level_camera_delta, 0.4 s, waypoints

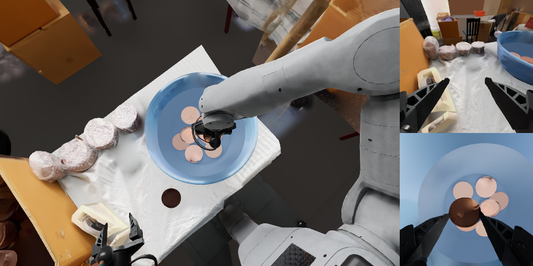R 48 715 190, 1 100 0, -100 1 -1, 70. L -263 663 -113, -32 59 74, 91 -1 40, 82. Camera 831, 0 97 26, 100 0 0

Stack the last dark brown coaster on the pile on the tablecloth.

R449423424500516500488
